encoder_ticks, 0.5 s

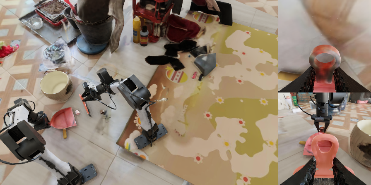R joints 13 109 56 16 -70 -35, 365 17 139, 7 97 -22, 100 -7 0, 28. L joints 10 117 85 -60 6 -77, 366 278 36, -3 -11 -99, 100 -6 -2, 31. Camera -185 -43 1027, 42 -24 -88, -50 -87 0
2195,3285,2690,2230,1257,1654,28,2159,3380,3014,1364,2115,1170,31

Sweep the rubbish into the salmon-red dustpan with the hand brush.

2198,3292,2687,2240,1247,1660,0,2159,3385,3005,1382,2116,1167,0
